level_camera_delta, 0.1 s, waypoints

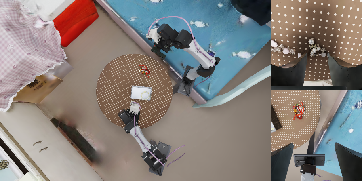R 146 1098 396, -45 88 16, 36 1 93, 87. L -33 1388 -30, 9 91 40, 98 -1 -22, 43. Camera 1405, -1 99 12, 100 1 0

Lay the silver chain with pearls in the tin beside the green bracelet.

R500500500 L500500500499500501479
